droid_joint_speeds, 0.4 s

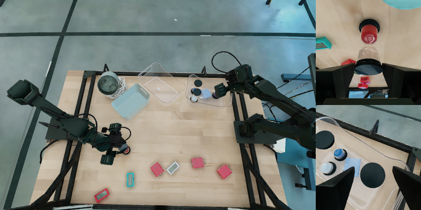R joints -55 53 35 -34 5 7, 226 -333 136, 56 26 -78, 42 -91 -1, 60. L joints -28 68 34 -21 -13 -19, -110 188 99, -8 -61 -79, 99 -12 -1, 46. Camera -264 23 935, 41 0 -91, 2 -100 1

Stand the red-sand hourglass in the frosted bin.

[0.00, 0.00, 0.00, 0.00, 0.00, 0.00, 0.23, 0.00, -0.02, 0.04, -0.06, 0.00, 0.00, 1.00]
